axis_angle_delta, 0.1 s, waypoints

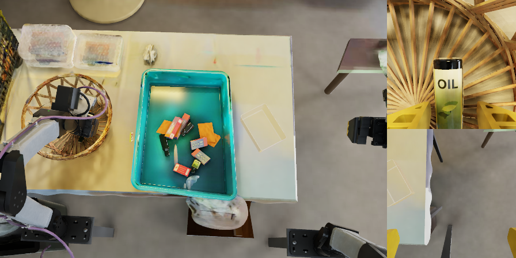R 274 -438 312, 44 3 -90, 3 -100 -2, 93. L 332 358 28, 28 -6 -96, -23 -97 -1, 36. Camera -7 -13 1116, 30 2 -95, 6 -100 0

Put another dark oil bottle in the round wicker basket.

right position: 0.0 0.0 0.0
left position: 0.1 0.0 3.1; rotation: 0.51 0.71 -0.49 0.5; gripper: 3.6
